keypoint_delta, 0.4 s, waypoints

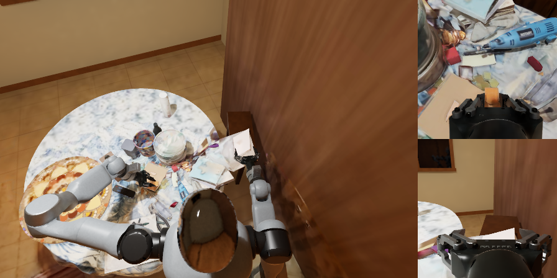R 213 1148 653, -14 24 96, 99 0 15, 102. L -301 1250 467, 49 87 6, 13 -1 -99, 28. Camera 1314, 1 85 52, 100 -1 0

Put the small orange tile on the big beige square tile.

L458534550490503498502502473
